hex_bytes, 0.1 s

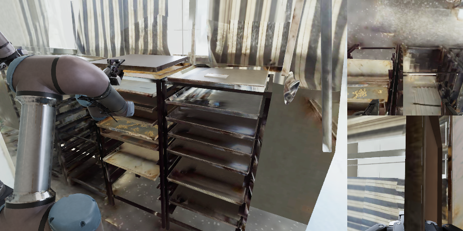R -273 169 1096, 41 -37 83, 17 93 33, 21. L -721 255 1015, 18 89 42, -90 -2 43, 87. Camera 1372, 0 40 92, 100 1 0

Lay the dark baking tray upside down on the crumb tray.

7FD8317CC8077F7818FFA80080080080080080000A
